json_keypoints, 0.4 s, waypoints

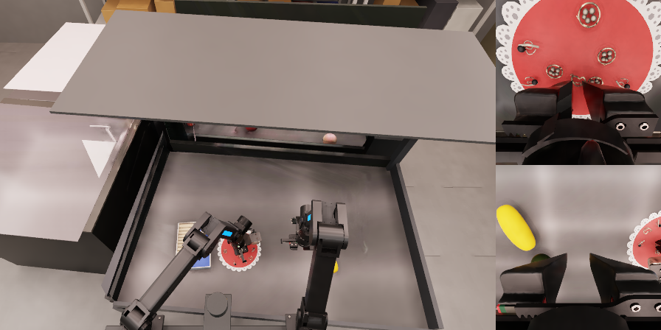R 298 -289 194, -2 0 -100, 1 100 0, 29. L 359 -57 15, 5 -21 -98, 97 25 0, 14. Camera -93 -47 1344, 57 -2 -82, -1 -100 2
{"right": {"points": [301.0, -289.4, 314.4, 298.1, -314.2, 194.5, 298.7, -264.8, 194.4]}, "left": {"points": [352.8, -32.1, 131.8, 375.4, -52.7, 14.5, 342.9, -61.3, 14.6]}}

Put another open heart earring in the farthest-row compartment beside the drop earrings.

{"right": {"points": [300.4, -289.2, 314.0, 297.5, -314.7, 194.1, 298.2, -264.2, 194.0]}, "left": {"points": [350.8, -30.8, 148.6, 370.6, -51.0, 31.1, 341.5, -58.6, 31.3]}}
